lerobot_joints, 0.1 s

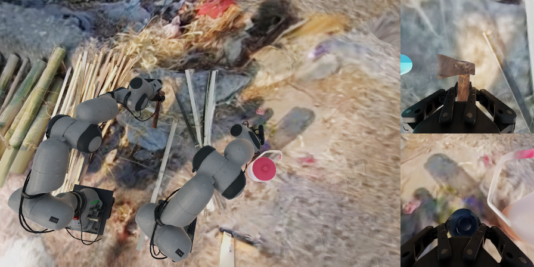R joints -32 57 -7 -97 -78 164 120, 542 -676 105, 11 -51 -85, -98 -18 -2, 69. L joints -13 63 -6 -82 0 156 -18, 704 11 107, 16 -13 -98, 2 -99 14, 31. Camera 201 -361 1450, 23 4 -97, 17 -98 0
{"right_j1.pos": -31.9, "right_j2.pos": 56.6, "right_j3.pos": -6.6, "right_j4.pos": -96.9, "right_j5.pos": -78.5, "right_j6.pos": 164.1, "right_j7.pos": 120.1, "right_grip.pos": 77, "left_j1.pos": -13.4, "left_j2.pos": 63.3, "left_j3.pos": -5.7, "left_j4.pos": -82.1, "left_j5.pos": 0.0, "left_j6.pos": 155.7, "left_j7.pos": -17.8, "left_grip.pos": 35}

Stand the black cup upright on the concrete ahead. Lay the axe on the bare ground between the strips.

{"right_j1.pos": -32.1, "right_j2.pos": 55.3, "right_j3.pos": -6.4, "right_j4.pos": -98.0, "right_j5.pos": -78.0, "right_j6.pos": 163.9, "right_j7.pos": 119.2, "right_grip.pos": 32, "left_j1.pos": -13.5, "left_j2.pos": 62.1, "left_j3.pos": -5.8, "left_j4.pos": -83.3, "left_j5.pos": -0.1, "left_j6.pos": 155.6, "left_j7.pos": -17.8, "left_grip.pos": 0}
